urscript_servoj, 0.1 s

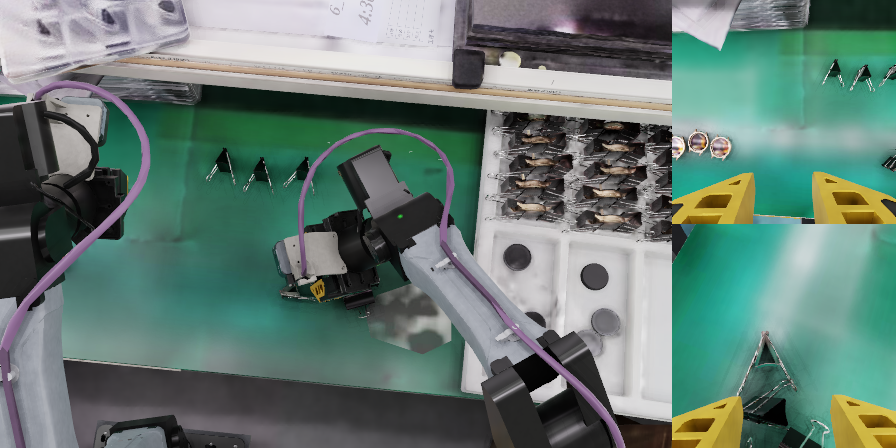R joints 34 104 72 -43 -36 -75, 260 60 87, -15 60 -79, 93 36 10, 41. L joints 13 77 98 -82 3 10, 279 287 306, 48 6 -87, 5 -100 -5, 25. Camera 57 10 1046, 27 3 -96, 10 -100 0
servoj([0.5900, 1.8172, 1.2540, -0.7481, -0.6238, -1.3063]) # right
rq_move(142) # right
servoj([0.2286, 1.3516, 1.7150, -1.4293, 0.0467, 0.1823]) # left
rq_move(186) # left

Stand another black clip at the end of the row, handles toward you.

servoj([0.5945, 1.8260, 1.2612, -0.7649, -0.6336, -1.3130]) # right
rq_move(145) # right
servoj([0.2173, 1.3358, 1.7212, -1.4534, 0.1020, 0.2071]) # left
rq_move(183) # left
